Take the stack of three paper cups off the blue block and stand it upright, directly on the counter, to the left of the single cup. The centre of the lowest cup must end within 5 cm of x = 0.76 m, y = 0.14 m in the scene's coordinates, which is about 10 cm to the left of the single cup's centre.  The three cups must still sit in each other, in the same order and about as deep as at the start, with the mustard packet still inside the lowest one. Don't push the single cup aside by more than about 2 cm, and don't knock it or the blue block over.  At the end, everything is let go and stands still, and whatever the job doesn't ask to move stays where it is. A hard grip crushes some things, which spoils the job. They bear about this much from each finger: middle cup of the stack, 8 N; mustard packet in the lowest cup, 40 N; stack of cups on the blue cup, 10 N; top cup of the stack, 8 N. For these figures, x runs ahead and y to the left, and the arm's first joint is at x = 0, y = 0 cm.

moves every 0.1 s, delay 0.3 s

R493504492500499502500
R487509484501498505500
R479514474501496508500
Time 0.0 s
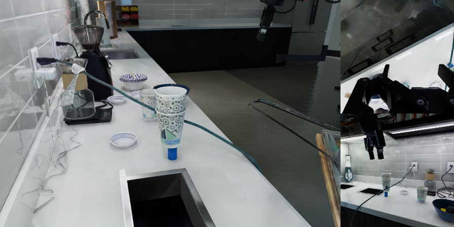C523 R578530483482598503473498404084e698470427

R474518465500495510500
R473519460500495511500
R482513469500497508500
R483512470500497509500
R480512469500497510500
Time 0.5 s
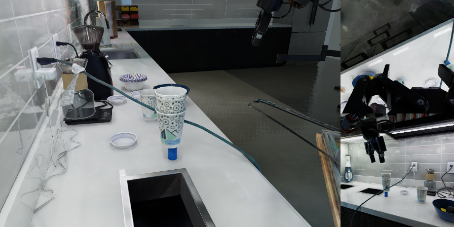C523 R571534477475597504478498402084e699470428

R476515464499496511500
R483512471499498508500
R483513470499497509500
R479514470499497510500
R475516465500496511500
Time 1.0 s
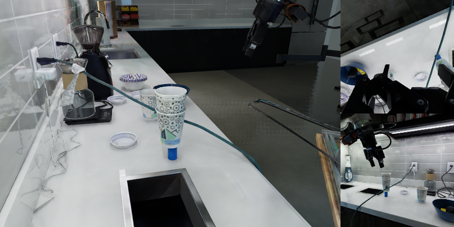C523 R563540466465593504484498401084e700470429

R482514472499497508500
R480515472499497507500
R477516472499497508500
R472518467499496510500
R479515474499497507500
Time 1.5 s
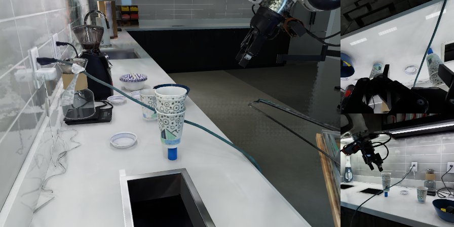C523 R555545456454589502490497401084e699470431

R478517473499497507500
R475517473499497508500
R471520468499496509500
R478517475499497506500
R476519475499497506500
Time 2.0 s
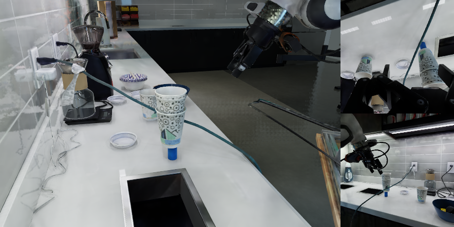C523 R547551447445583500496498400084e694467435

R473519475499497508500
R469521470500496509500
R477519476500497506500
R475521478500497506500
R473519481499497506500
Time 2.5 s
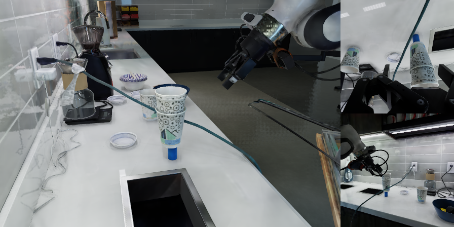C523 R538556438436577498501498400084e681462438

R472517480499497507500
R472517483499497506500
R476514488500498505500
R478511491501498504500
R480509494501498503500
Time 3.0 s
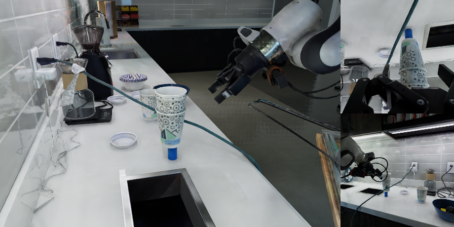C523 R531563429429571495506499400084e665460440

R482507495500498503500
R483505496500498503500
R485505496
R486505495499499502500
R486504495499499502500
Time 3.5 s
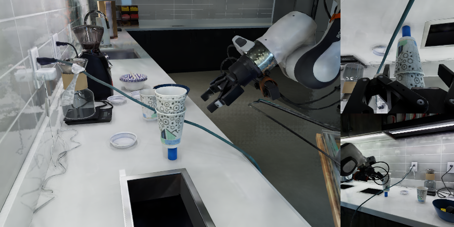C523 R525568426426567494509500400084e652460440

R488503496
R490502497
R492500497
R493499498
R494498498
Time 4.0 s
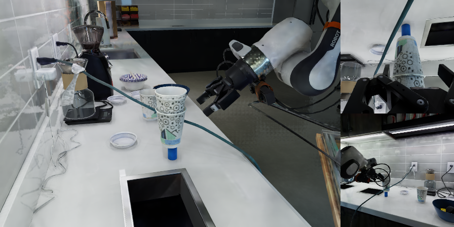C523 R522570425425566493510501401084e646461439

R495497499
R495497498
R496498499
R497499499
hold
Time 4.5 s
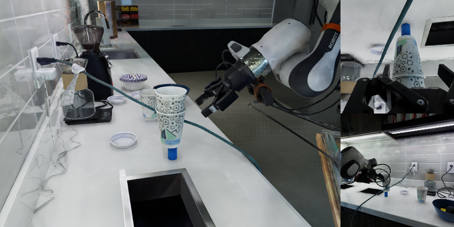C523 R521570425425565493510500401084e645461439

hold
hold
hold
hold
R491507500500500501500
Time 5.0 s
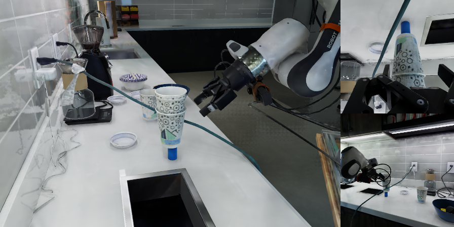C523 R520570425424565492510500401084e643461439

R481513500500500502500
R472519500500501503500
R468523500500501504500
R472521499500501503500
R474518499
R477512500
R480507500
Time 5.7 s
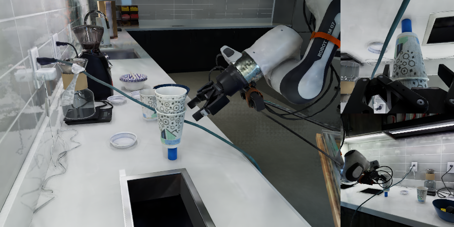C523 R515574424423563492510500400084e636463437

R483505501
R485504501
R487503502
R488503502
R491502502
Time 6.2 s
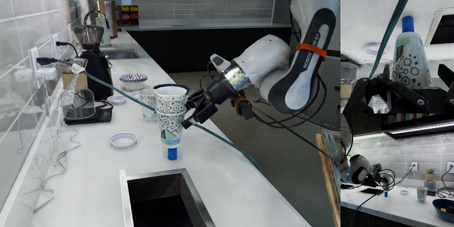C523 R508579423423563492510500400084e626467435

R492502503
R493502503
R495502503
R496501503
R498500503
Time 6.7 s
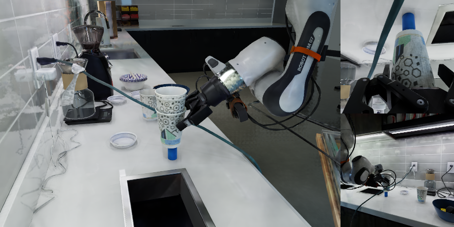C523 R504580423422563492510500400084e623468434

R498499503
R499499503
R499499503
R499500503
R500500502
hold
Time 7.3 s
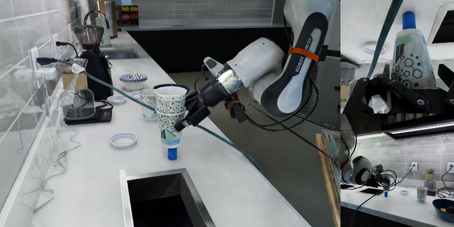C523 R503580423422563493510500400084e622469434

hold
hold
hold
hold
hold
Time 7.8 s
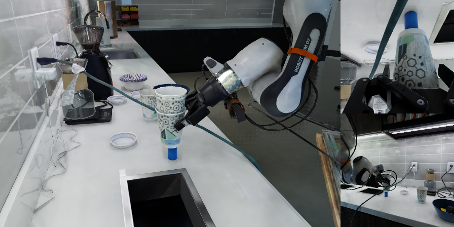C523 R503580424422562493509500400084e622469434

hold
R500500500500500500495
R500500500500500500494
R500500500500500500495
hold
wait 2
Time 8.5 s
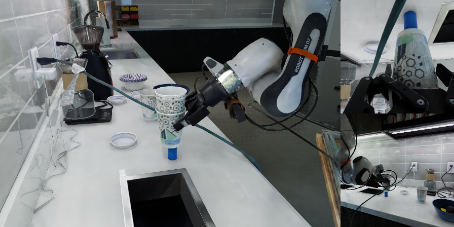C523 R503580424422562493509500400078e622469435

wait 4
R500496500
R500493500
R500487500
R501481500
R502475500
R503470501
R504476501
R505483501
R506491501
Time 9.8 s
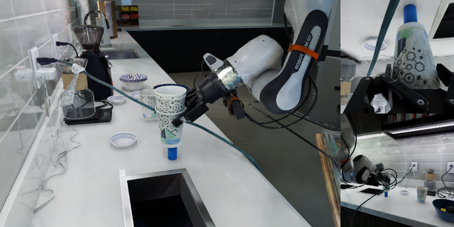C523 R502576423421561492509500400078e623468435

R506496501
R506499501
R506499501
R506498501
R505497501
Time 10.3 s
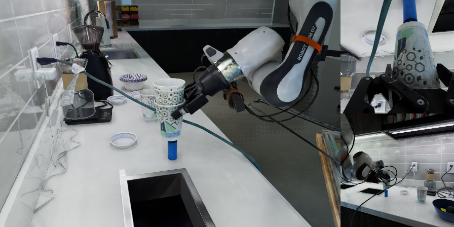C523 R502572423421561492509499400078e627466436

R505498501
R503499500
hold
hold
R499501498
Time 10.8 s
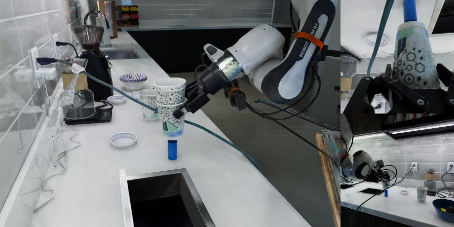C523 R503571424422562492510500400078e629465436

hold
hold
hold
hold
hold
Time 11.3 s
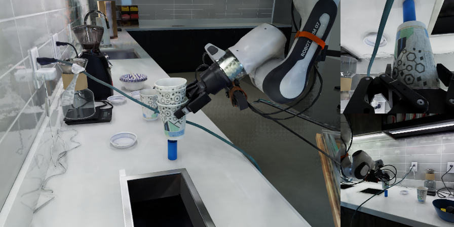C523 R504571423422562492510500400078e631465436

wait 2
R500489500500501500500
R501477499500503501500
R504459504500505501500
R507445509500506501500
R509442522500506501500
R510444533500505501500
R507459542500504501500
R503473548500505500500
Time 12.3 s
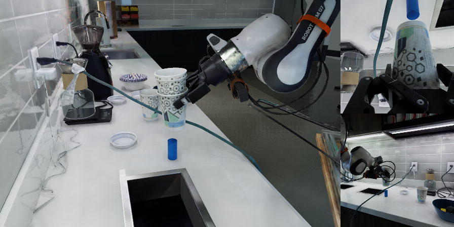C523 R504562426421562499502501400078e636463436

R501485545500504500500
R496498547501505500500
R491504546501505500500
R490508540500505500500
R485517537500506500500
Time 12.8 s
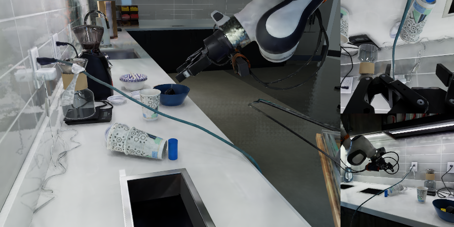C523 R506549440421561503496500400078e648460439

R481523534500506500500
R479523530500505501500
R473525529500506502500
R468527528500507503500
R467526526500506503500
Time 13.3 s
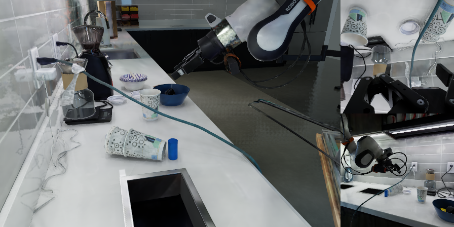C523 R503553456422562508490501401078e644461442

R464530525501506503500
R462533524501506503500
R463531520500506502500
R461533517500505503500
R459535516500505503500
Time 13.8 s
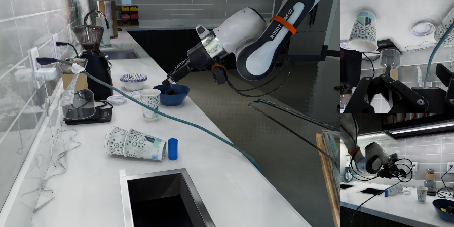C523 R496562465422561514482501402078e630465441

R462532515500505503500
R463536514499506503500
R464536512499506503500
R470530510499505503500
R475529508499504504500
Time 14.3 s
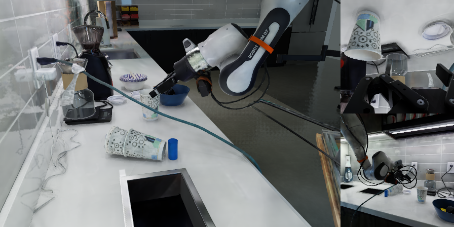C523 R486573471423561520476502403078e615473438

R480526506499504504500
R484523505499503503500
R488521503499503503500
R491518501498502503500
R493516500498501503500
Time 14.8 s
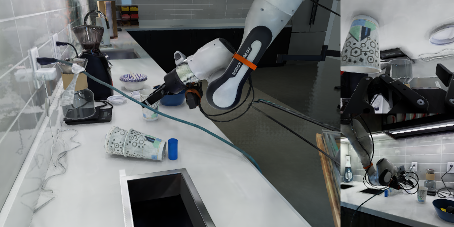C523 R479583473424560524471502404078e605481435

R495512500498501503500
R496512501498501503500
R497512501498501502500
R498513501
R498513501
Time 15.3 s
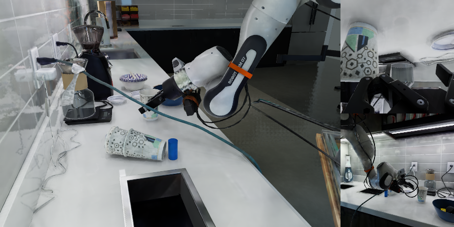C523 R477588473424560525470502405078e601485434

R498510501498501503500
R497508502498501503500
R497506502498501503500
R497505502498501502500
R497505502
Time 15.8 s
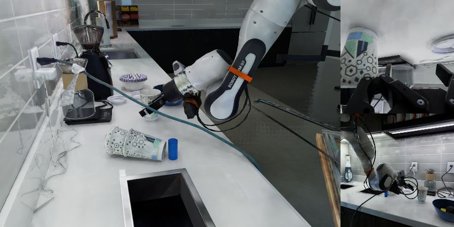C523 R478590473424560525470502405078e600487434

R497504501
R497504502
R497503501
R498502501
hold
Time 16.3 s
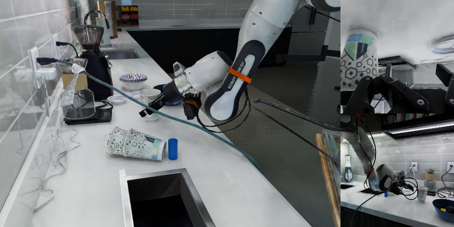C523 R478591473424559525470501405078e599487434

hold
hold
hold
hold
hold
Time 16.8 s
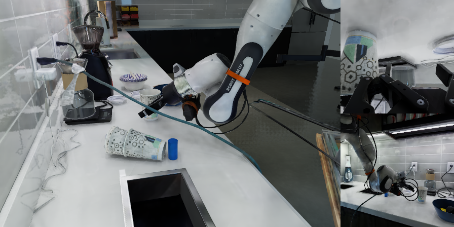C523 R477592474423559525469500405078e598488435

R508492497500497499506
R515484496500495498506
R526466492498492494505
R537451489497490491500
R543439483496490488500
R547432477496490486500
R546434465496492485500
R544439457497493485500
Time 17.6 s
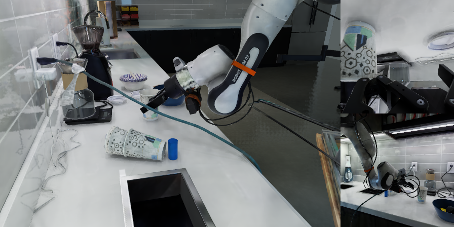C523 R479585472423561519477501403084e605482439

R537453453499496486500
R530467451500497486500
R525479457501499488500
R518489456501501488500
R511495455501503489500
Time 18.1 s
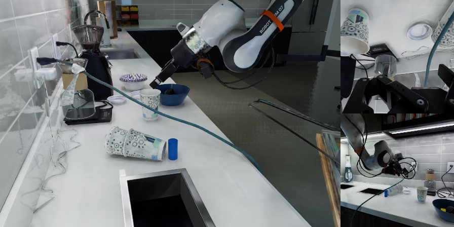C523 R488561460431572510486500401084e628466444

R506497455501504489500
R502504455502504490500
R499510456502504490500
R498515459502504490500
R494526462502504490500
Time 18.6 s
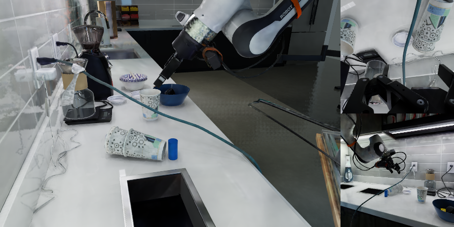C523 R492556443440580511486503401084e636463441

R492534465502504489500
R491537469502503490500
R491542476502503490500
R491542482503503491500
R493540488503503491500
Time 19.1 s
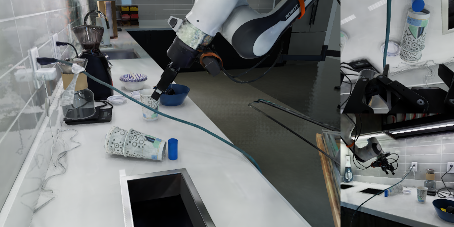C523 R492562428450585514483506402084e631465437

R494535490503502492500
R496524493502502494500
R497519495502502496500
R499516496501502497500
R501515497
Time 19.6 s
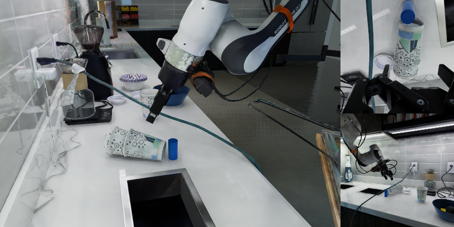C523 R489575423458589516482509402084e621469434

R502515497
R501514497
R500514497
R499513497
R499513497
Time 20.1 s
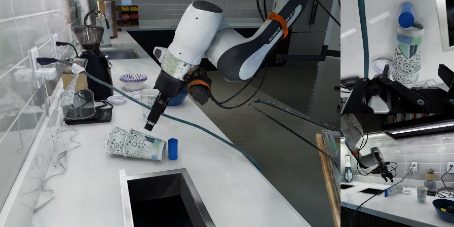C523 R488580423460590516481509402084e618472434

R499510497
R499507497
R499504498
R500503498
R500502498
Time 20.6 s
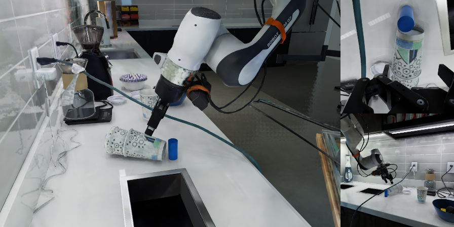C523 R488584422461591517480509402084e616473433

R500502498
hold
hold
hold
hold
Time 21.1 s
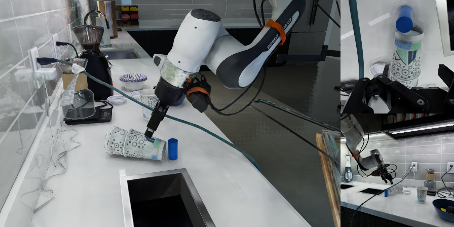C523 R488585422461590517480510402084e615473433

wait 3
R497511502500502500500
R494522503500503500500
R489534506
R485540507
R485533506
R485528506
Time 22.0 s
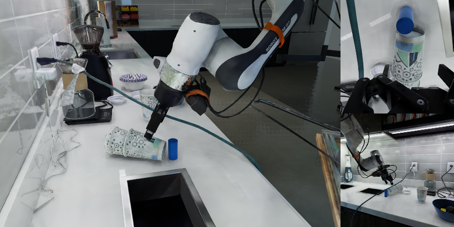C523 R488587423461590518479511403084e614474432

R485522505
R487518505
R488516505
R489514504
R490512503
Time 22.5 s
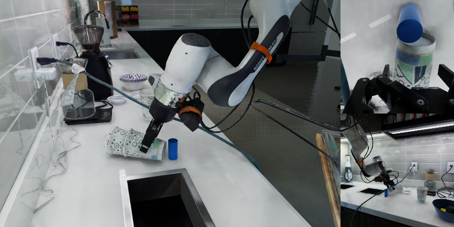C523 R484599425462591519478511403084e606480431

R491510503
R492509503
R492508503
R493507503
R494506503
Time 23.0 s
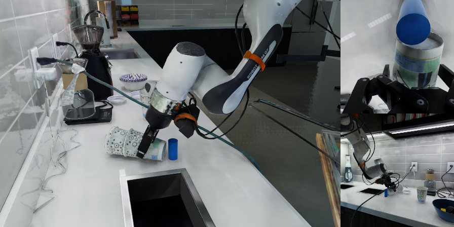C523 R481604426462590519478511403084e603484430

R495505503
R496503502
R497502502
R497501502
R498500502
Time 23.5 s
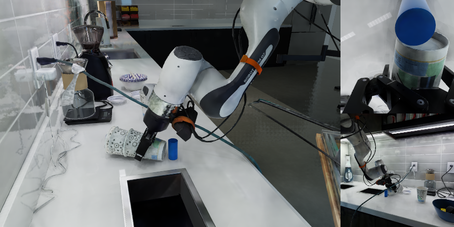C523 R480606426462590519478512403084e601486430

R498500502
R498501502
hold
hold
R500500498
R501500498
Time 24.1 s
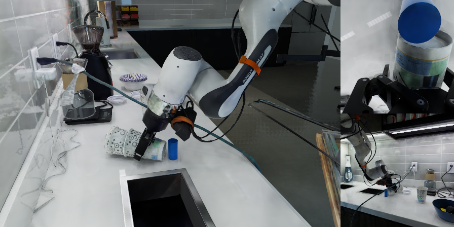C523 R479606427461590519477511403084e600486430

hold
hold
hold
hold
R501499500501500500494
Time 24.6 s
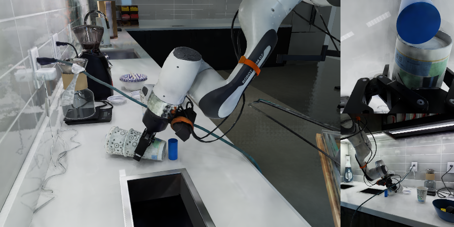C523 R479607427461590518478510403084e600486431

R501499500501500500494
R501499500500500500495
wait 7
R495498501
R489497502
R485493503
R484491503
R486487501
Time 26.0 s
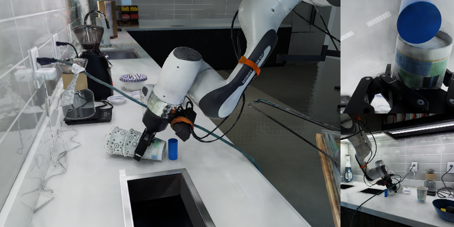C523 R479606427461590519478510403078e600486431

R488483499
R491479498501499499500
R494476497
R498475497501498500500
R501474497501498500500
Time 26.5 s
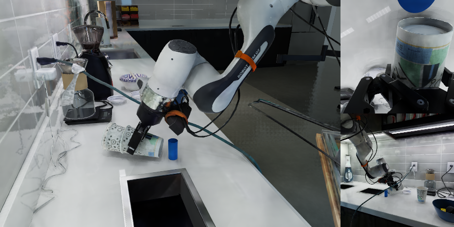C523 R474601427459589519476510403078e600486432

R503481498
R505489499
R506496499
R507500499501499497500
R506501499
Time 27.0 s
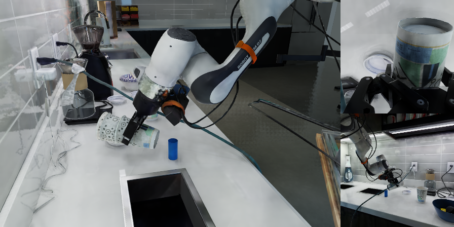C523 R471593427456588519476509403078e602484432

R505500499
R503499499
R502499499
hold
hold
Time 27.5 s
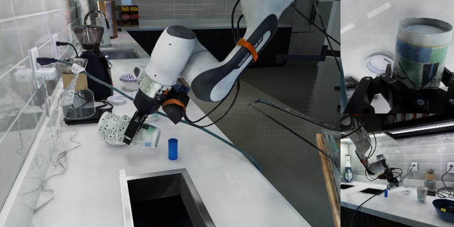C523 R473592427458589519478510403078e603484432

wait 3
R499497501500499501500
R498495500500498502500
R498488499499495503500
R497483498499492504500
R496476497497488506500
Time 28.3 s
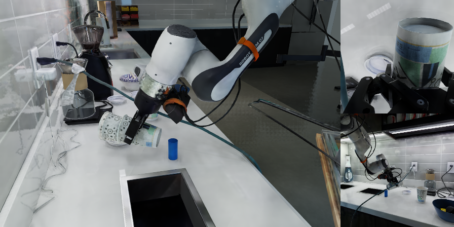C523 R473592426458589519478510403078e603483432

R496472496496486507500
R497470496495484507500
R498469496495482507500
R498470496495481507500
R498471496496481507500
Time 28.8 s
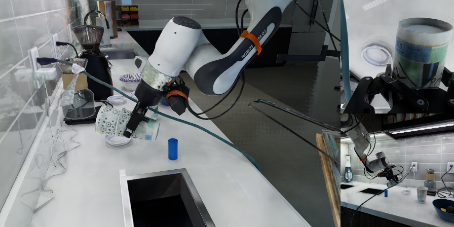C523 R472585425453587513488508401078e606480434

R499473497496481506500
R499474497496481506500
R499474497496481507500
R498473499496481507500
R499473500496482508500
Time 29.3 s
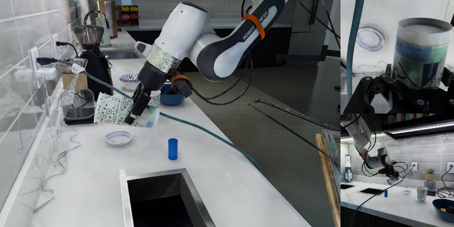C523 R471575423447585497511503401078e610477442

R499473502496482509500
R500473504496483510500
R501472506496483511500
R501473509495485513500
R501473511493486514500
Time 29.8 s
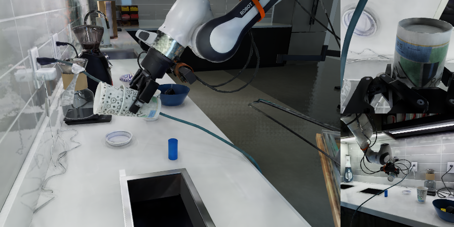C523 R473567420445581479535499406078e614475452

R502474513492487515500
R503473516490489516500
R506473519489491518500
R508472522487492519500
R513473526486495520500
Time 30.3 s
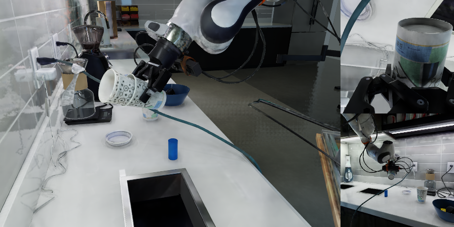C523 R478560420444574462555499417078e620475465

R516472530484496520500
R520473536484499520500
R522472540484500521500
R524474544485502520500
R525475546485504520500
